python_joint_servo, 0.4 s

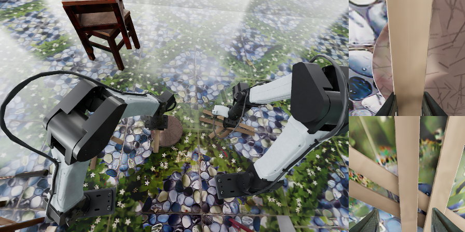R joints -10 118 50 -23 0 -77, 288 -340 69, 0 0 -100, 92 -39 0, 50. L joints -43 133 79 -37 0 -35, 287 25 70, -1 0 -100, -14 -99 0, 24. Camera 55 0 724, 40 -9 -91, -11 -99 5
right.servo_j([-0.170, 2.058, 0.881, -0.401, 0.003, -1.343])
right.gripper.move(0.050)
left.servo_j([-0.744, 2.314, 1.378, -0.638, 0.004, -0.607])
left.gripper.move(0.024)

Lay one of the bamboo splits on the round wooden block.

right.servo_j([-0.186, 2.117, 0.883, -0.345, 0.003, -1.359])
right.gripper.move(0.044)
left.servo_j([-0.743, 2.339, 1.383, -0.617, 0.004, -0.600])
left.gripper.move(0.000)
